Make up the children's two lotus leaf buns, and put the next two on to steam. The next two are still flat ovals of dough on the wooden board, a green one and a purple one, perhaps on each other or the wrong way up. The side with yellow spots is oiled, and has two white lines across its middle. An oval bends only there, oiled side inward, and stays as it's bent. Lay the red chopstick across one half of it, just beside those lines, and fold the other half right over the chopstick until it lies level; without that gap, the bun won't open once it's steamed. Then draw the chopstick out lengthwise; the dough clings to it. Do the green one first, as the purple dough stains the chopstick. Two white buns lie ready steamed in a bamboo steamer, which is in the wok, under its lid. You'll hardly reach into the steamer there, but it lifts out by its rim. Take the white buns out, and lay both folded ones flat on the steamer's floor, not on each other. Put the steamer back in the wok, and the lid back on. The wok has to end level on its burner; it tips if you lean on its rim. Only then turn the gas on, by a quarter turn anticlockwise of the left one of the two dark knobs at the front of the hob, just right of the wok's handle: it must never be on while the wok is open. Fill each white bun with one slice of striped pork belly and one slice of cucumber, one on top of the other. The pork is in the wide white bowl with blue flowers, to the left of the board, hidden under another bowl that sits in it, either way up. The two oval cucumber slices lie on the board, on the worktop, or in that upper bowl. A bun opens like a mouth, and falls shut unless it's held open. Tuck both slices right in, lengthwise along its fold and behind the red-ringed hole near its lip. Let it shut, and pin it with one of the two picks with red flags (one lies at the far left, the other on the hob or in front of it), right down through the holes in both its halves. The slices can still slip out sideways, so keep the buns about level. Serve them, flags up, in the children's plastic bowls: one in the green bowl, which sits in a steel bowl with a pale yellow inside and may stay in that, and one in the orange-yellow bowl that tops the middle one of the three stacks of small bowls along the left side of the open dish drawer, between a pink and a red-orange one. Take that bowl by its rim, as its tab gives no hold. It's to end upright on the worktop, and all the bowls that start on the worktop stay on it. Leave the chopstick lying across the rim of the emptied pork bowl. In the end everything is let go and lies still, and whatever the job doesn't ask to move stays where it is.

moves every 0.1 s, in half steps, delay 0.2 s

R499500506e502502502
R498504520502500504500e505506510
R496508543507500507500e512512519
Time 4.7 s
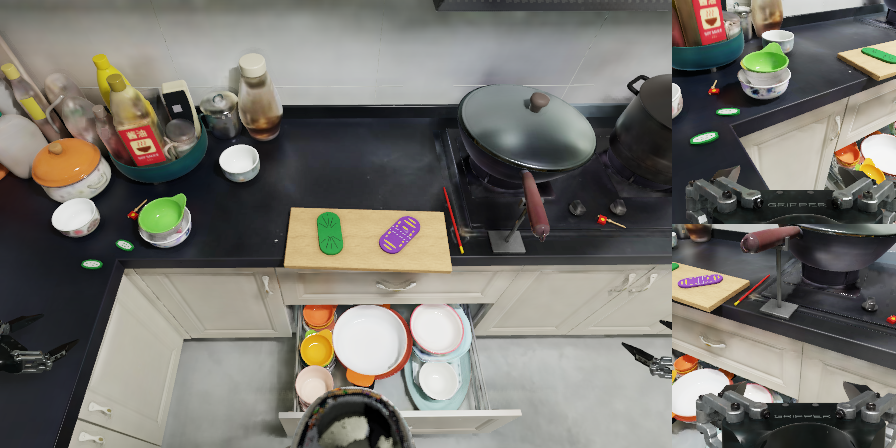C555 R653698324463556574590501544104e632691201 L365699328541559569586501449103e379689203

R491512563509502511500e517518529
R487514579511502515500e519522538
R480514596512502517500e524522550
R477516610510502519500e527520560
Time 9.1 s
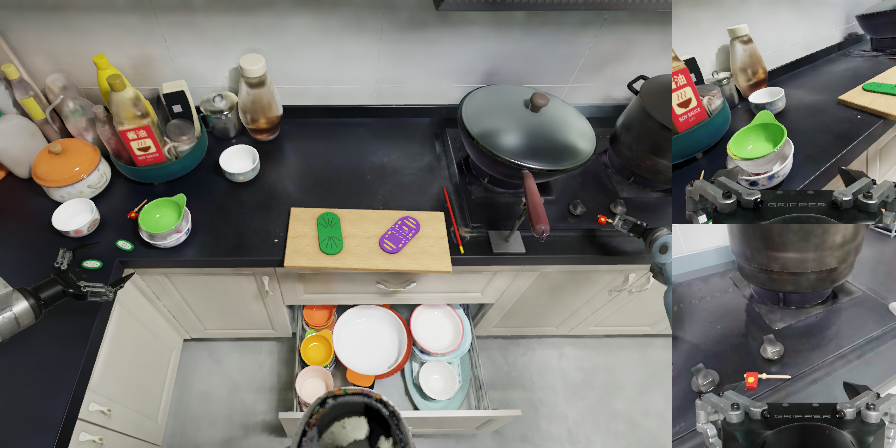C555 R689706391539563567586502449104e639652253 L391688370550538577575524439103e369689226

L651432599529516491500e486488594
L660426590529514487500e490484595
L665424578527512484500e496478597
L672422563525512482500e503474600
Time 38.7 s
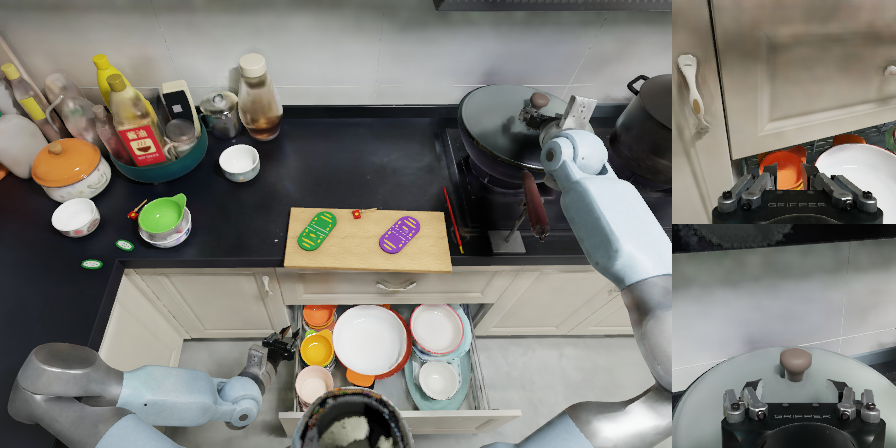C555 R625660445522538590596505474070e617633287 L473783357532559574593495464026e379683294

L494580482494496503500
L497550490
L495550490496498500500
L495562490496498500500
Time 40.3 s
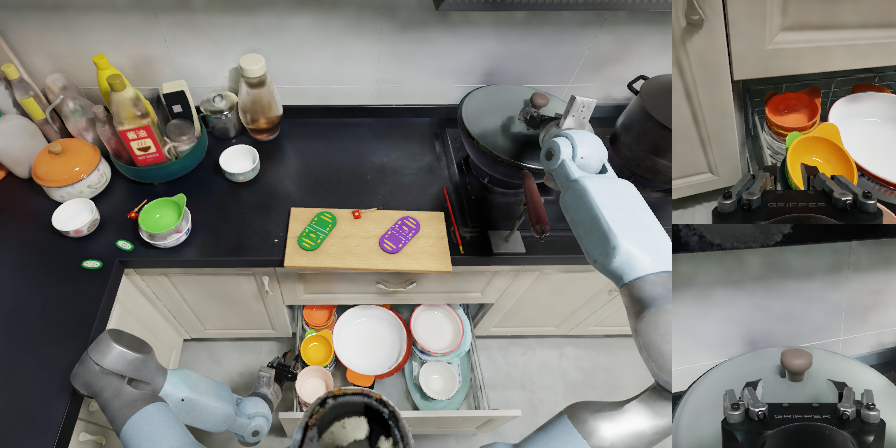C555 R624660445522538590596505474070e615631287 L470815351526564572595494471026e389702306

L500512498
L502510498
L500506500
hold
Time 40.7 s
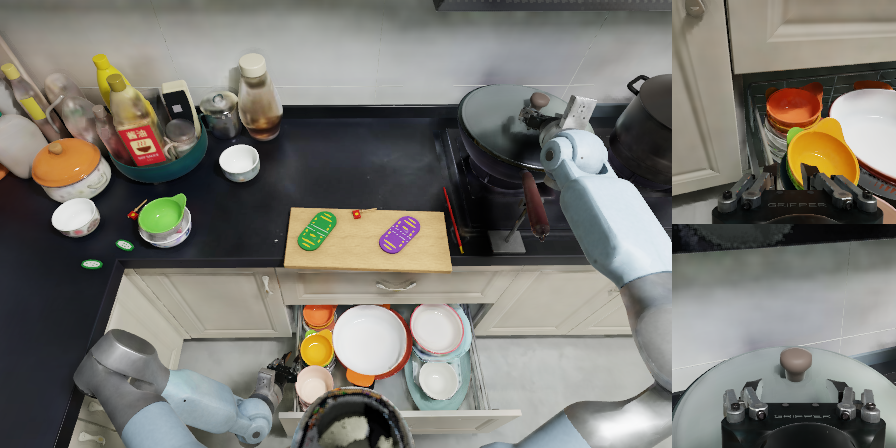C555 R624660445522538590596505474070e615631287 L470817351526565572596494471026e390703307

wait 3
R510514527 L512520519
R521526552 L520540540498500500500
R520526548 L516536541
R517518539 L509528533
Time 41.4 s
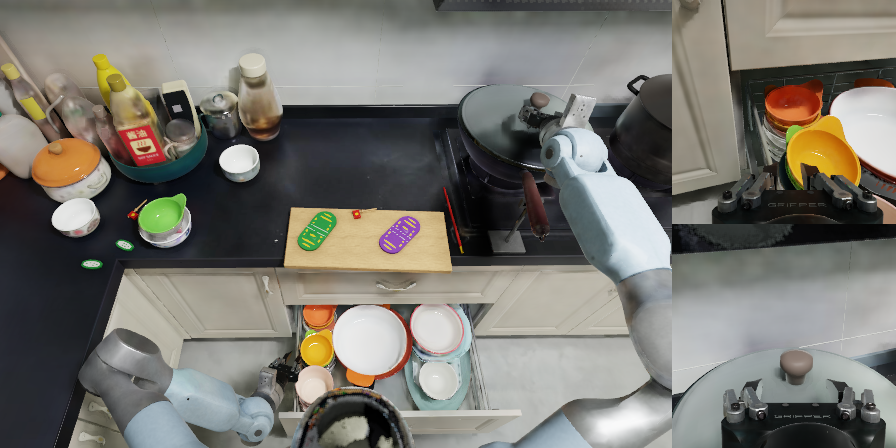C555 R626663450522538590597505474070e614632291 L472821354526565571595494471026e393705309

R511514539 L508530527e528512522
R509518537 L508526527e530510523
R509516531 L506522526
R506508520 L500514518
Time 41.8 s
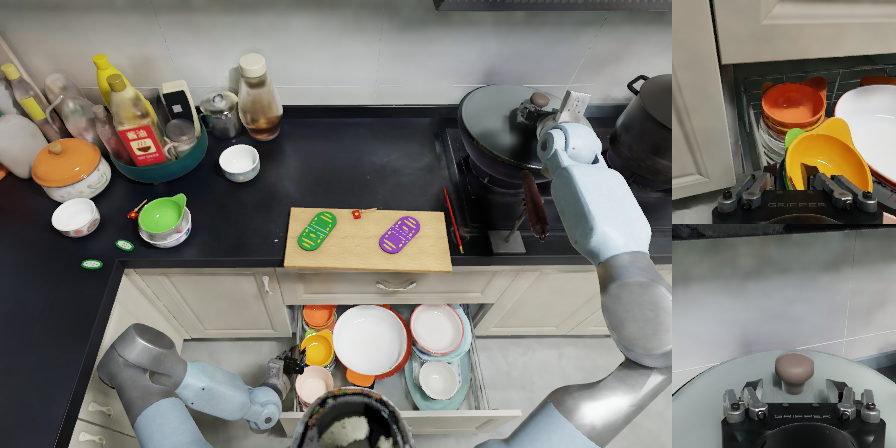C555 R629666457522538590596505474070e610636299 L475827360526565571595494471026e397708312

R503506512 L501510510
R499502506500500502460 L500506502500500502475
R496502502500500500460 L502504500500500502475
R496502500500500500460 L500502500500500500485
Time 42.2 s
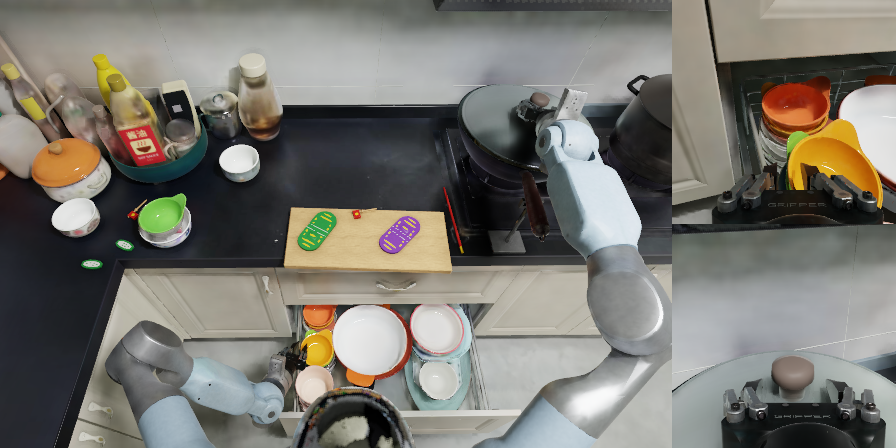C555 R630667460522538590596505474060e609637302 L475828363526565572596494471016e400709314

R496502500500500500460
R498502500500500500465 L496502500
R498502500500500500465
R498502500500500500465
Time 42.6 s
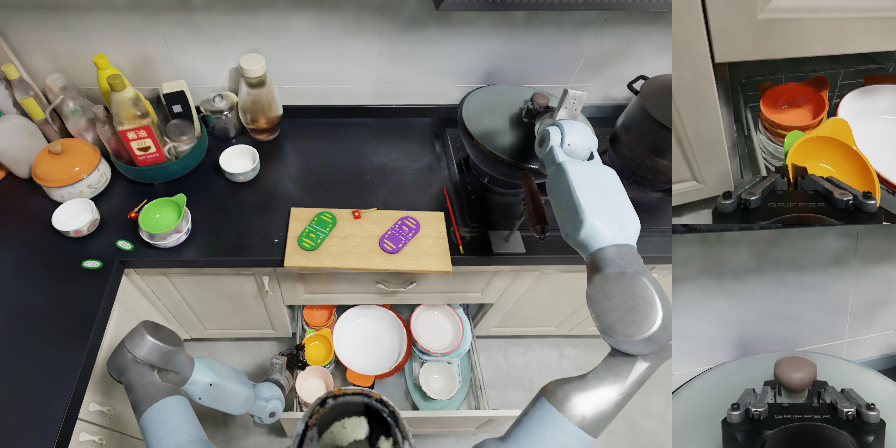C555 R630667460522538590596505474036e608637302 L475828363526565572595494470005e399708314

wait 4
R498476500 L498466498
R498452500 L498432498
R498432502 L506408501
R500414504 L510406499
R502430504e480482502 L510442499
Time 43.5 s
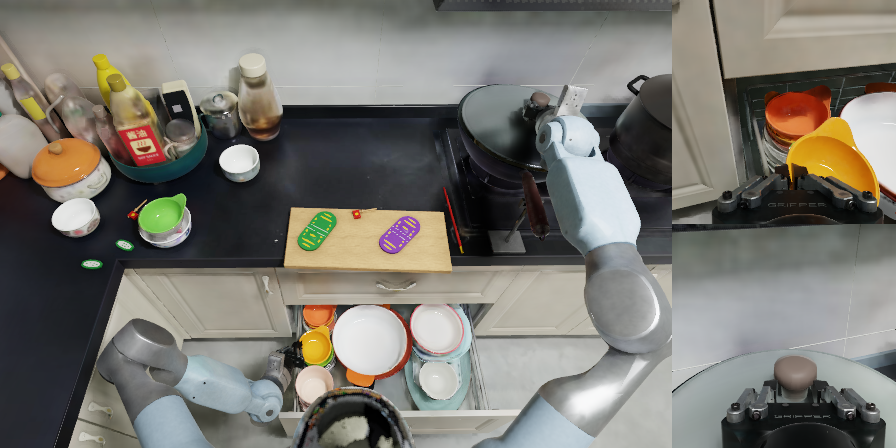C555 R629665460522540589596504474036e607636303 L474818363525565572596495472005e396703313

R504458502e486486499 L508476499
R506478499 L506496497
R506480499 L506496497
R502476502 L506496497
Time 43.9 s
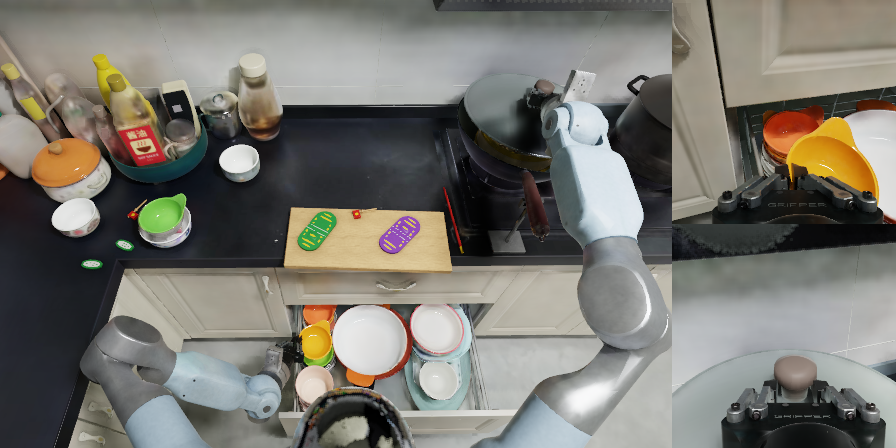C555 R629659460522540589596505474036e604634303 L474812363525565572596495471005e394697312

R502476502 L506496497
R502476502 L506496499
R502476502 L506496499
R502476502 L504498500
R502482500 L504498500
R502490500 L504498500
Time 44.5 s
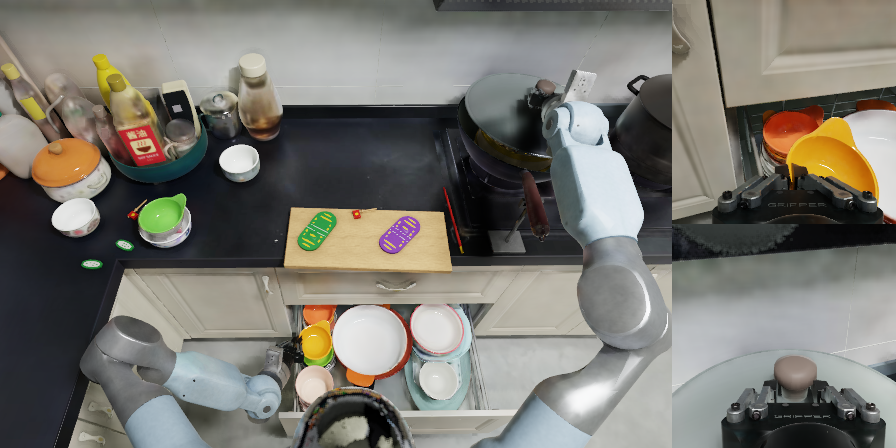C555 R629657460522539589596505474036e604634303 L474811363525565572596495471005e394697312

L504498500
L504498500
L504498500
L504498500
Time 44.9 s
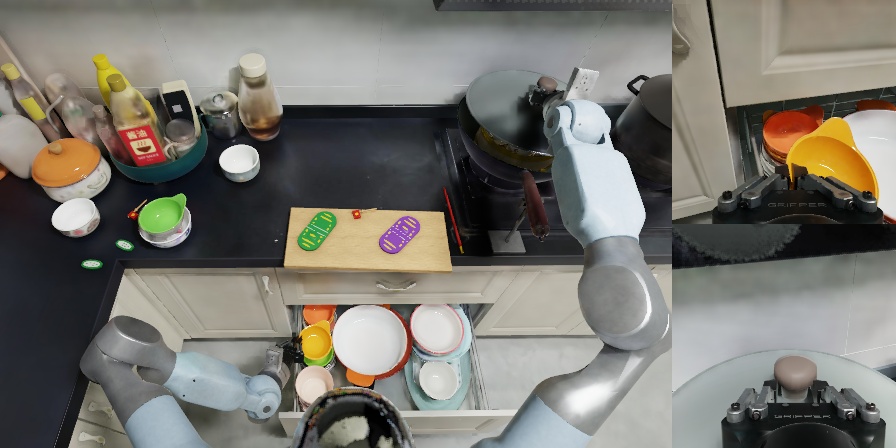C555 R629656460522538590596505474036e604634303 L474811363525565572596495471005e394697312

hold
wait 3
R475494484498496500490 L498470498498502500496
R449490468496494500490 L496442496
R432486462496492500490 L494426499496502500496
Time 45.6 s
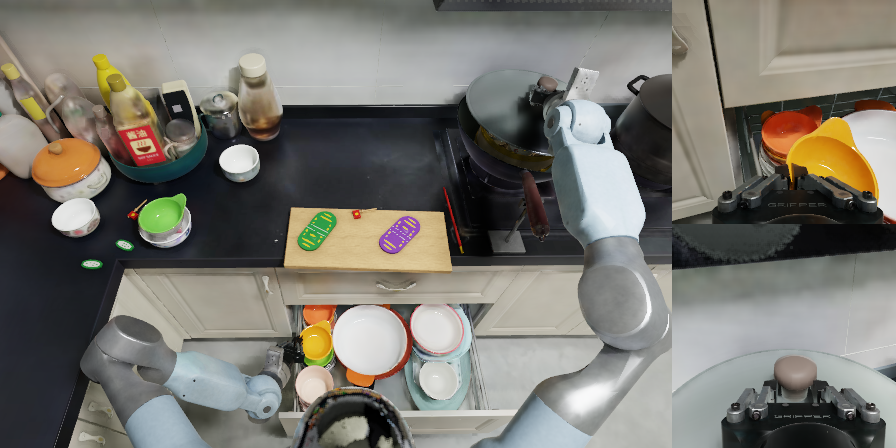C555 R628656459522538590597505474036e605633301 L475810362526566571595495470005e393695311

R449494472496494500490 L498450496
R450498474496494500490 L498446498
R441496469494492501490 L495440492496502498496
R427490466494490501490 L494428497
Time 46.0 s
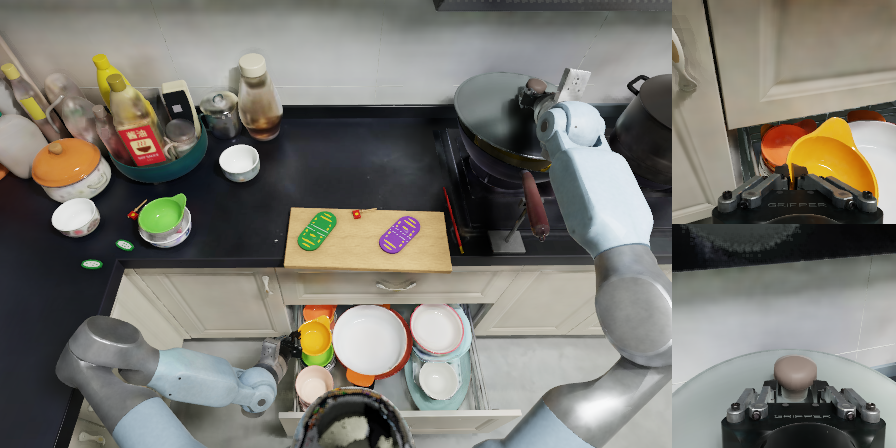C555 R619654453519540590597505478036e606628295 L474798362527567569595494469005e387686306

R448490476498494500490 L496448500
R446496485498494500490 L498450496498502500496
R435500486498492500490 L495442492494504501496
R418494485498490500490 L496424498
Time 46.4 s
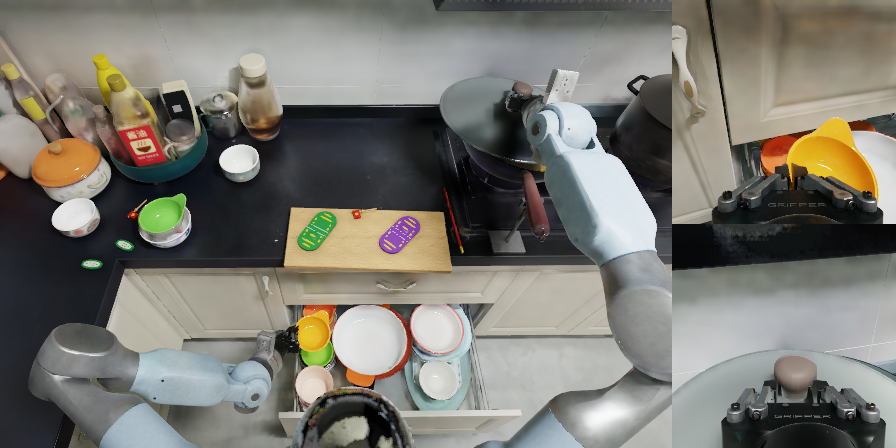C555 R608652448514542589598505482036e606625291 L473787360528569567594493468005e382679299

R439492489498494500490 L498446500
R442496497500494500490 L500448498498502498496
R436500502500494498490 L496440496
R418500503500492498490 L496422502498502498496
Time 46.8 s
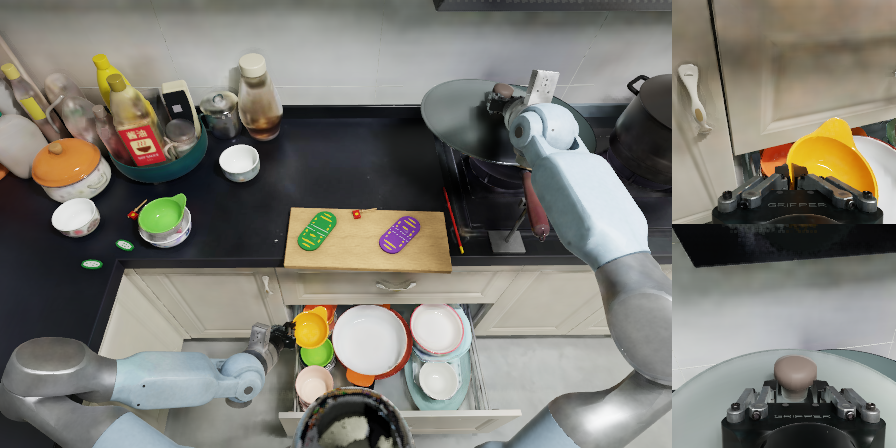C555 R594651446510543590599505487036e603623291 L472774359529571564594492466005e377672288

R438500501500494500490 L500446500
R444506503500494500490 L498442504
R438506505500494498490 L496438496498502500496
R416506507500492498490e486506519 L496422500498504500496
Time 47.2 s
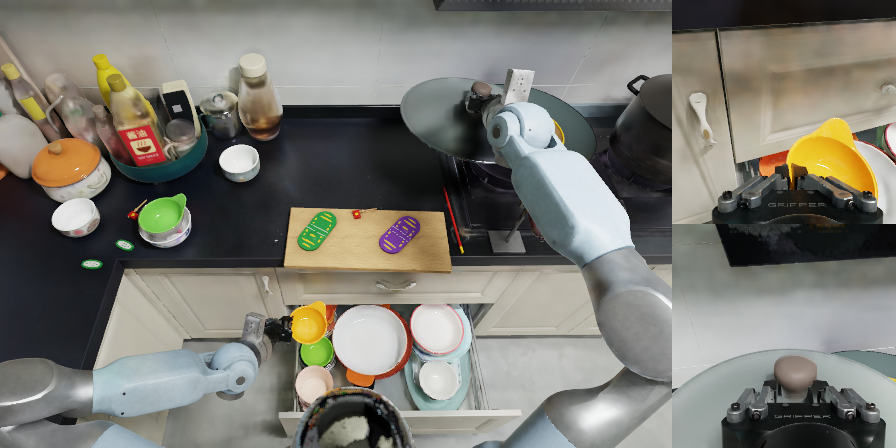C555 R582650447506542590599504491036e600622292 L471763358530572562593491465005e373670279

R438504503500494500490e497510516 L498442504
R446506505500494500490 L499442506502502498496
R440504505500494498490 L496438496498502498496
R420502507500492498490 L496422502498502498496e493492460
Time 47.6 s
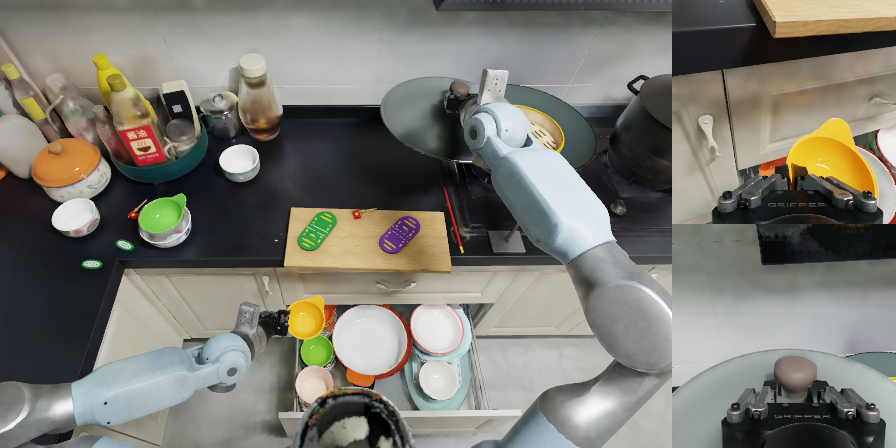C555 R570651448503542591600504495036e597622295 L471751358532574560592490463005e371668271

R442500505500494500490 L496444504e498490478
R448502504500494500490e494510519 L495442506
R442502507500494500490e490512523 L494438499498502500496
R420504505500492500490 L494422503
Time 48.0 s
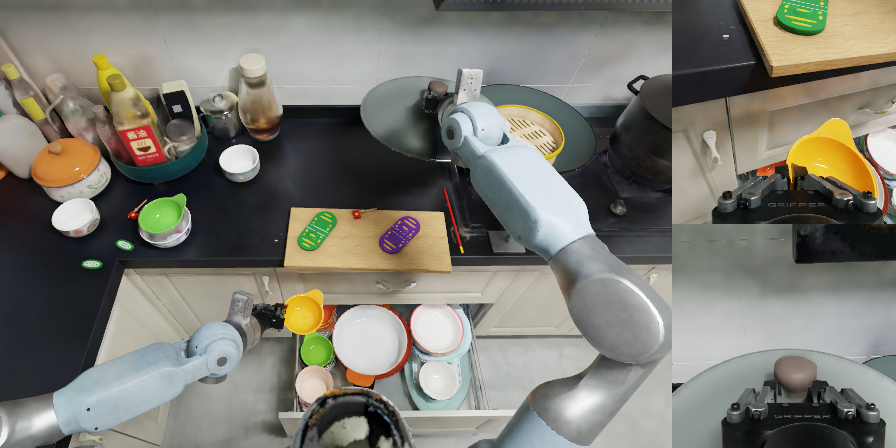C555 R558651449499542591600504500036e593622298 L470740357533575557592489462005e369668265

R444504503 L493444507500500500496
R448508506500494500490 L494444505500502498496
R445514511500494500490e486516527 L494436501498502500496
R425518513500492498490e481520532 L492420505500500500496e505470484
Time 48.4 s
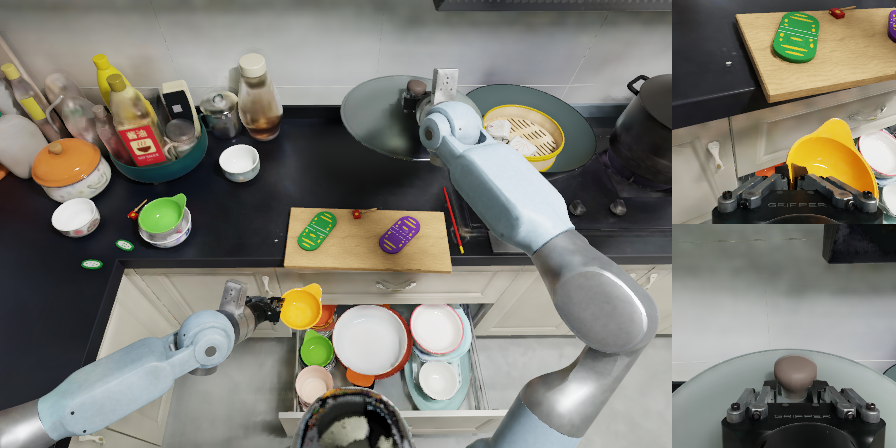C555 R547651450496541591600503503036e590623302 L470730356534576555591488460005e369666262

R444514507500494500490 L495444506e505470488
R463530513502492500490 L491446511500502500496
R472548521504492500490 L493442509494504499496
R464570521502490498490 L490424521
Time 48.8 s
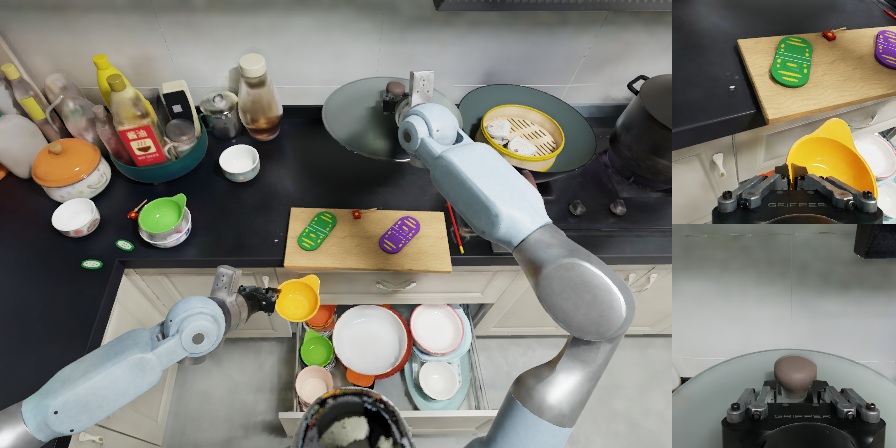C555 R536653453491540591600503508036e587626306 L469718356535577553590488459005e371660259

R473552512500494498490 L487448517
R487552515500496500490e508528521 L483466536502492502496e542412478
R496558520502494500490e514536525 L488476551500486498496e550410498
R498580522500492500490 L478470568502482500496
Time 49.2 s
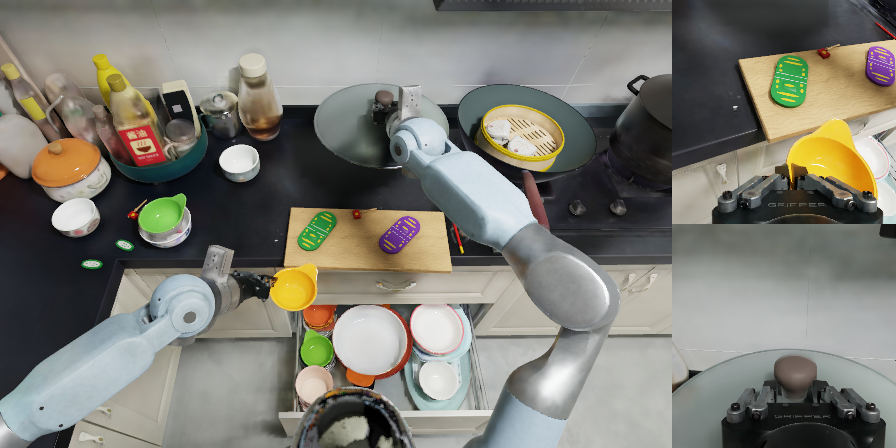C555 R531663457487538592599502513036e587630311 L469708359536577553590486459005e376646256

R497558514 L488482545500488498496
R499554516502496500490 L492494547500488498496e534456519
R500558520504494500490 L493498561502486498496e543450528
R504580522502494498490 L486502571502484498496
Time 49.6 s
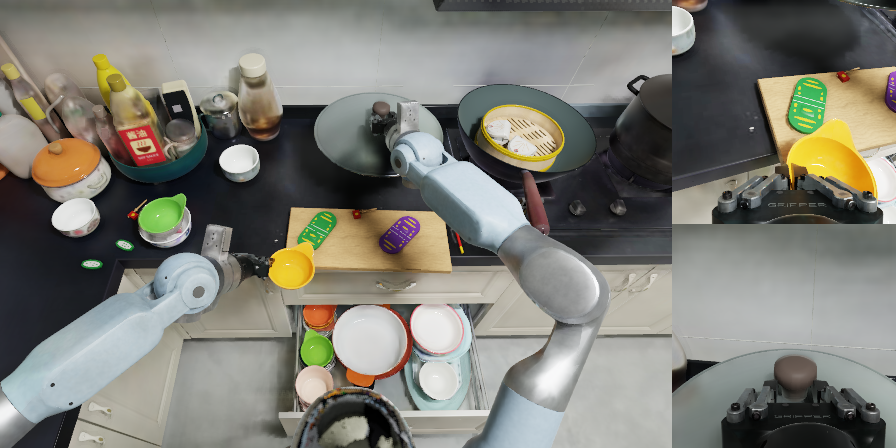C555 R530674461483536592598502518036e588636315 L466703370531576557594486468005e384634258

R507560515 L490504549500490498496
R503554516500496500490 L492502549500490498496
R500556522504492502490 L493500561500486498496
R504576526502494500490 L490502571500484498496
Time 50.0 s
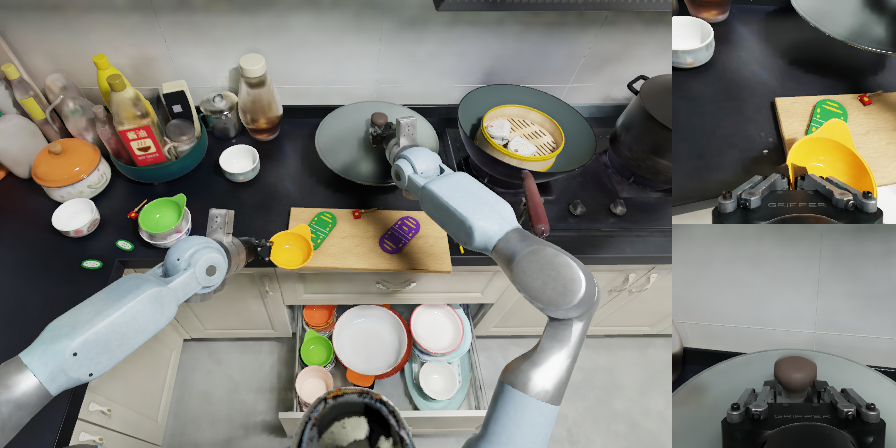C555 R530686465479535591598502522036e588642319 L464704382527575561596485476005e390627265

R507560515 L492500551502490500496
R503540510500498500490 L493500553502490498496
R497534506 L492500565502486498496
R501548506500498498490 L488500575502484498496
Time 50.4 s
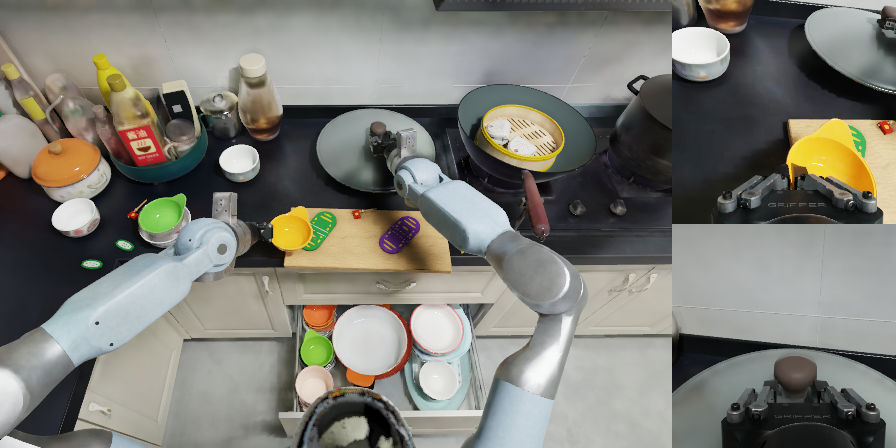C555 R530697468476533591597502525036e588648322 L462704394522574563598485484005e396625273

R500536502 L494500547500490498496e498522542
R498524502 L492502549500490498496e492532547
R498520502 L495504563502488496496
R498530498 L492502575502484498496
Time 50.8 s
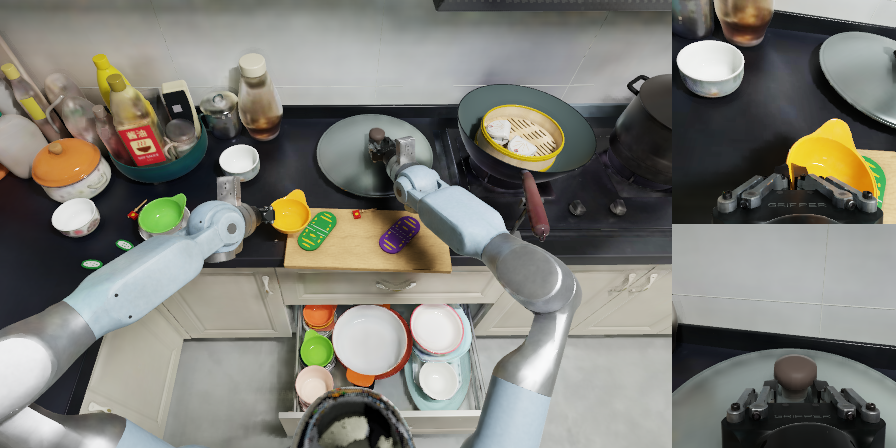C555 R530704469476533591597501526036e588651324 L460704407516573566598483494005e400626283

R500522498 L494502549500490500496e502528544
R498514498 L492504549502490498496e492540547
R500510498 L493510563502486496496
R500512498 L492512573502484498496
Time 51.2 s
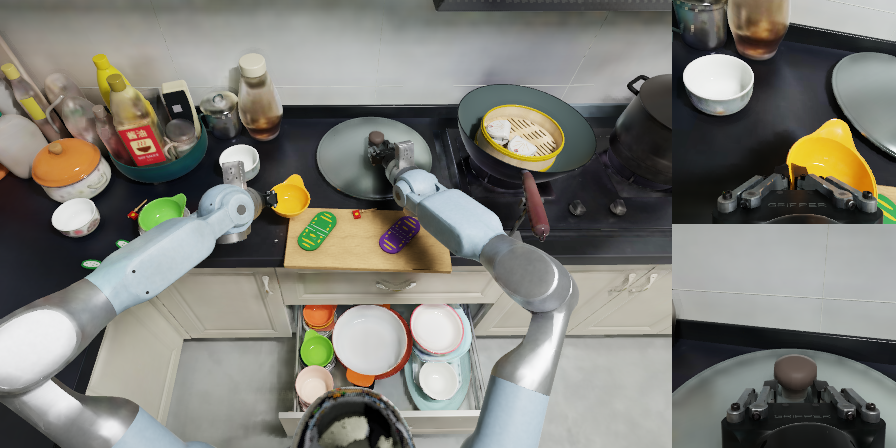C555 R530707469475533591597501526036e588652324 L459704417512572568598483501005e402630292

R500512498 L496506549502490498496e502538544
R500510498500500500535 L490508547500488498496e494550545
R500510498500500500535 L493516561499486494496
R500512496498500500531 L494518573502486496496
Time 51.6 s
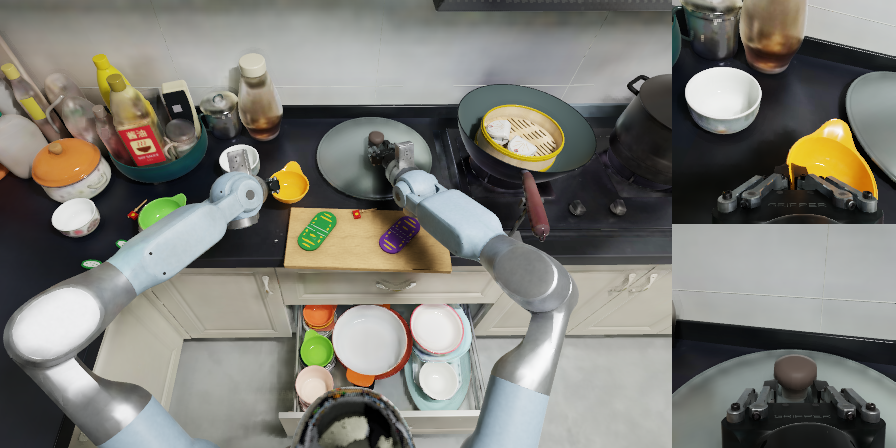C555 R530707469475532591597501526038e588652324 L457706428506572570598482510005e405635301

R499516494496500498513 L492512547502490498496
R500516496 L492516545502488498496e506550542
R500518496 L493522559502486498496e511564553
R499518494 L495532557499488494496
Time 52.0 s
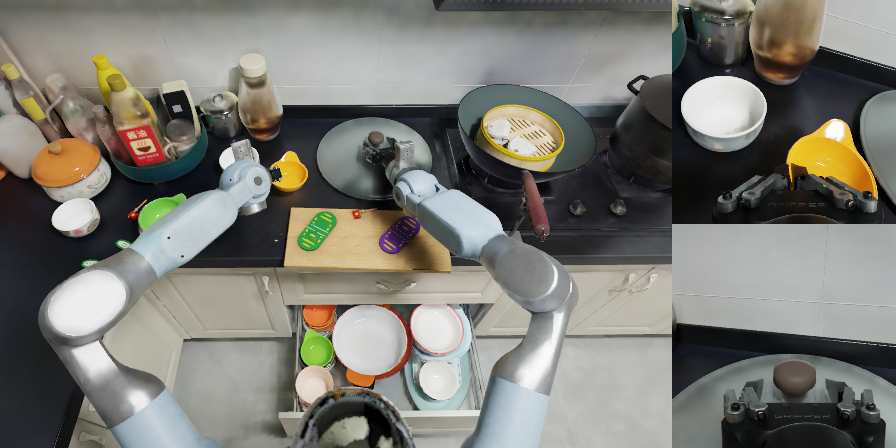C555 R530706470475532592597501526070e588652324 L456707440500570571597481518005e409641309

R497520494 L495532533500492496496
R497520494 L495532512
R504504474 L500530502e481548514
R508490453e540480472 L500522500e479552512
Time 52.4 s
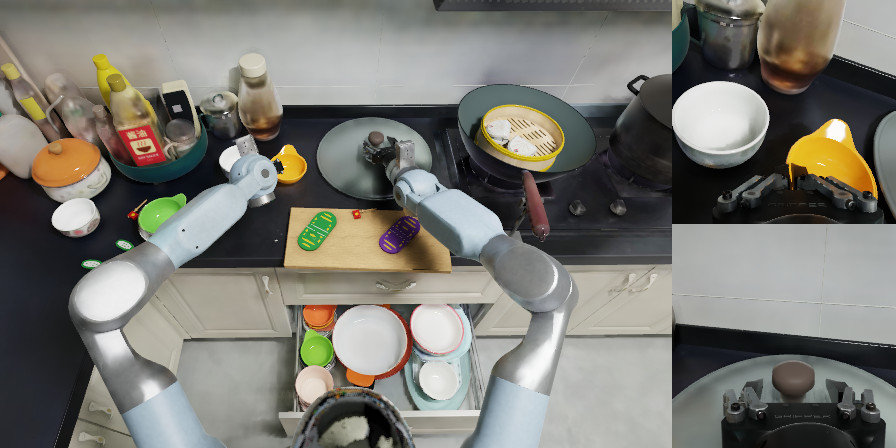C555 R530706470476531592597501525070e589651323 L455714447498570572595479523004e410650316

R511478443e547472466 L504514498498500498520
R507482441 L502504498500500500521
R499498460 L500502498500500500517e492518503
R496514482 L500502498498500498506e492518503
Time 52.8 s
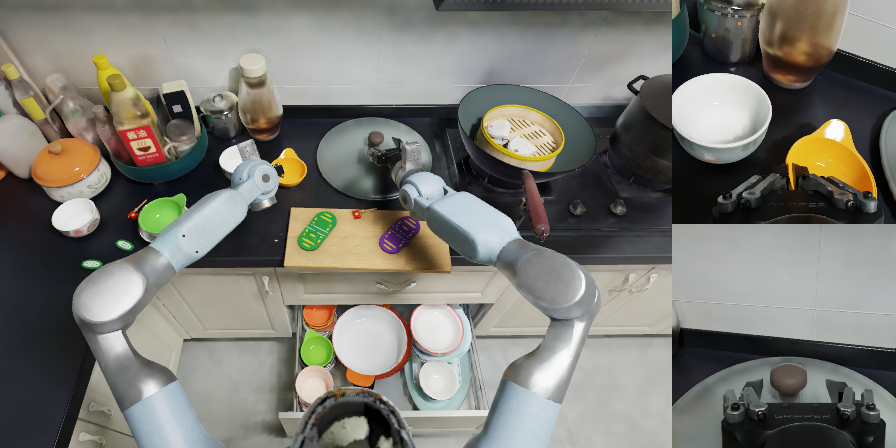C555 R533699461476531592597501525070e594648319 L455716447497570572595480523018e408656317

R495524492 L500506498
R499522494
R499522494 L499488486
R497522494 L500474476
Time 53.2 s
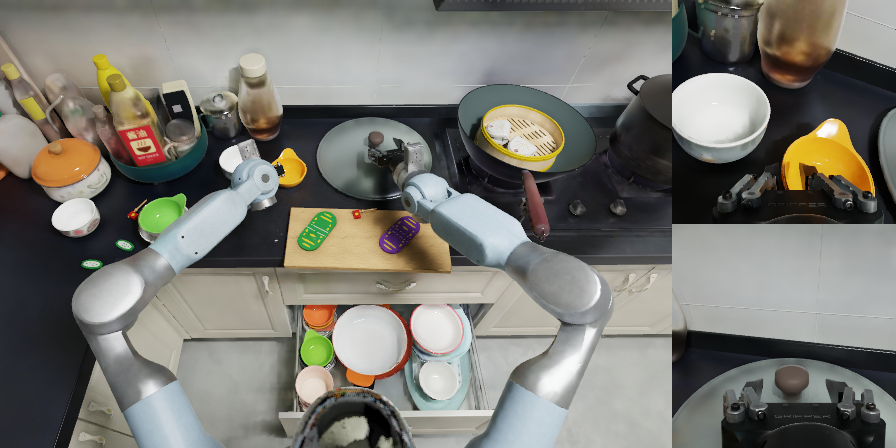C555 R533698460475531592597501525070e596646317 L455716447498570571595479523023e407657317

R497522494 L502464476
R499522494 L505478486e484516495
R499522494 L503484488e484526499
R499522494 L505490486
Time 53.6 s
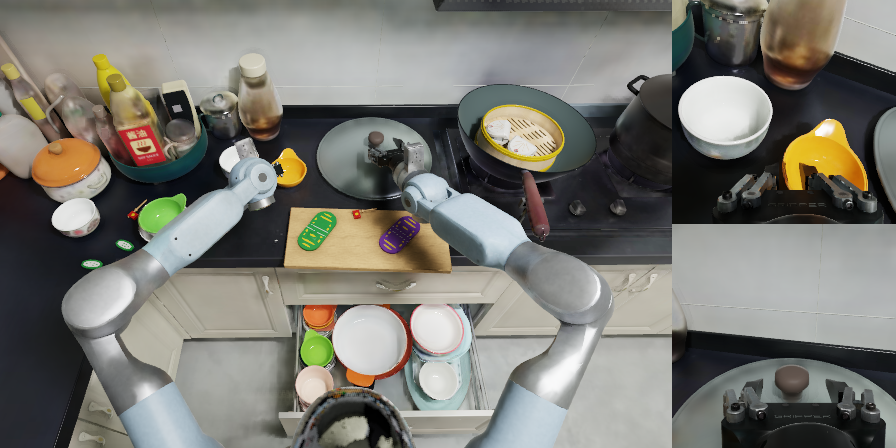C555 R533698460475531592597501526070e596646317 L455710443497570571595480524023e405656315

R499522494 L503486488
R499522494 L501486490
R500516496 L499488492e490516499
R500508498 L499490492e490522501
